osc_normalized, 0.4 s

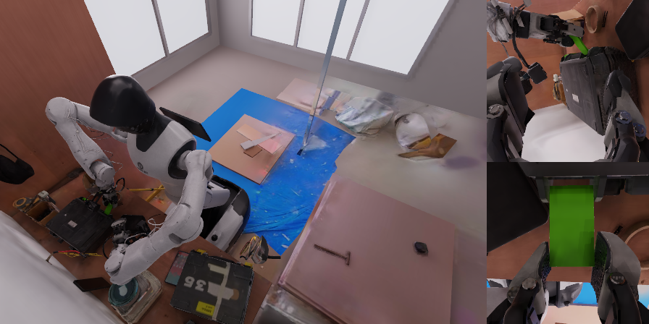R 285 -196 133, 26 1 -97, 6 -100 0, 37. L 351 39 248, -55 -76 -35, 13 33 -93, 65. Camera 473 769 1278, -55 -34 -76, -53 85 0

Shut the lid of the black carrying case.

[-0.013, -0.001, -0.024, 0.000, 0.016, -0.001, 0.69, 0.000, 0.000, 0.000, 0.000, 0.000, 0.000, -0.10]
